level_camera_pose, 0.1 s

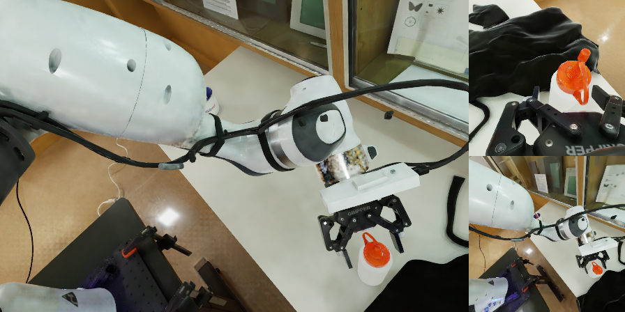R 71 576 123, 16 67 -73, -98 -1 -21, 88. Camera 700, -28 78 56, 94 33 0
R518644281516567427402499479088

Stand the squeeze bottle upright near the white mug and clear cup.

R518644281516567427402500478088
